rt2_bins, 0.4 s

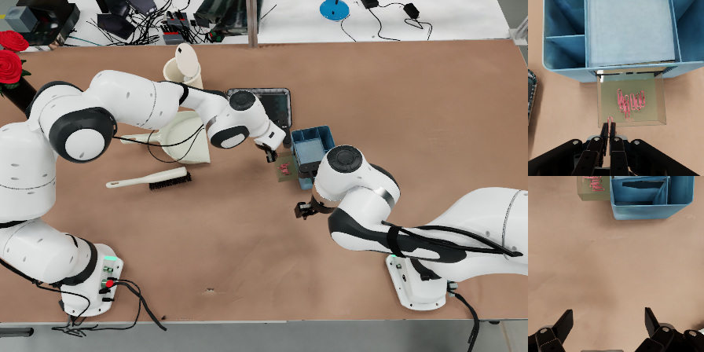R 113 -196 186, 0 -1 -100, 19 -98 1, 88. L 375 -73 73, 4 -26 -97, -99 -12 -1, 7. Camera -192 -29 1141, 41 -1 -91, -2 -100 0

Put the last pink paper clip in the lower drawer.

0 128 128 128 128 128 128 0 124 114 128 125 129 133 254
